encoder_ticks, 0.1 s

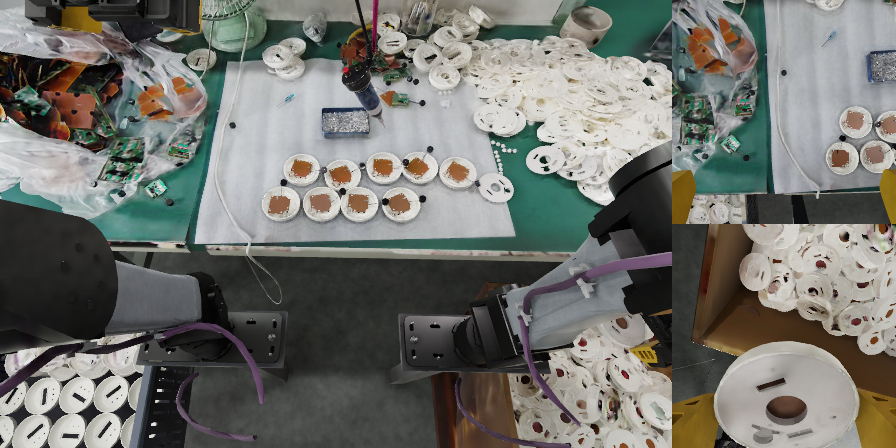R joints -82 86 46 -54 0 -10, 28 -400 251, -1 6 -100, -95 -31 -1, 64. L joints 12 77 97 -82 7 11, 279 228 523, 48 -2 -88, -2 -100 1, 93. Camera -85 9 768, 45 1 -89, 2 -100 0
1116,3022,2574,1431,2052,1931,64,2179,2925,3153,1112,2125,2175,93

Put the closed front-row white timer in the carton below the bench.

1073,3121,2623,1515,2047,1881,51,2179,2925,3153,1112,2125,2175,93
